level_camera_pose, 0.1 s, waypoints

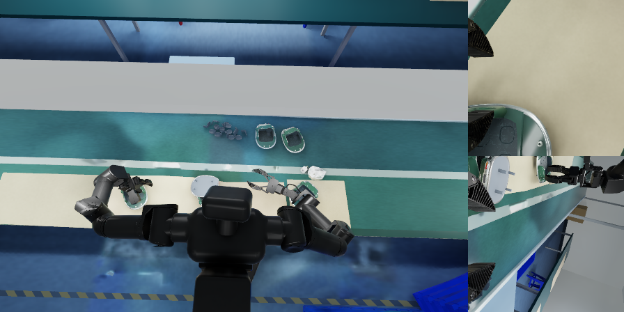R 100 1245 334, -88 14 45, 40 -28 87, 62. L -548 1406 304, 17 98 6, -86 18 -48, 66. Camera 1506, 0 94 34, 100 0 0
R525811333412514545540472587062 L363851326517598506414518452066

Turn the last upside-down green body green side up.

R525811333412514545540471587062 L372851325532594510419533452068
